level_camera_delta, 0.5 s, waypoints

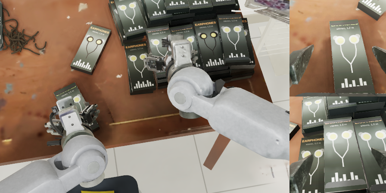R 61 936 580, -13 67 73, 98 -1 18, 88. L -211 983 423, -30 67 68, 92 0 40, 87. Camera 1062, 0 91 42, 100 0 0

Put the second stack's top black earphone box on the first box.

R490528533500500500500 L467495494501529500484
